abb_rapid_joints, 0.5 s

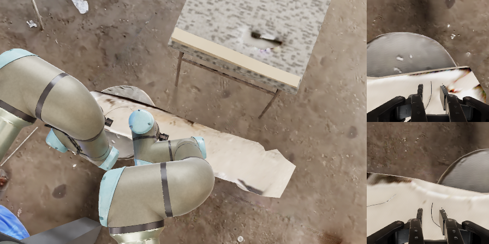R joints 119 1 73 -163 -93 28, 484 132 420, -1 -4 -100, -4 100 -4, 29. L joints 81 0 100 -190 -92 -4, 467 343 423, -1 -1 -100, 7 100 -1, 30. Camera 362 -41 1922, 14 6 -99, 37 -93 0
T_ROB_R: MoveAbsJ [119.0,0.5,73.0,-162.6,-92.7,27.5], vmax, fine, tool0;
T_ROB_R: g_MoveTo 29.0;
T_ROB_L: MoveAbsJ [81.5,-0.4,100.4,-190.5,-91.5,-3.8], vmax, fine, tool0;
T_ROB_L: g_MoveTo 30.0;

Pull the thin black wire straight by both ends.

T_ROB_R: MoveAbsJ [119.0,1.1,72.4,-162.5,-92.7,28.1], vmax, fine, tool0;
T_ROB_R: g_MoveTo 15.1;
T_ROB_L: MoveAbsJ [81.4,0.2,99.4,-190.1,-91.5,-4.3], vmax, fine, tool0;
T_ROB_L: g_MoveTo 15.3;
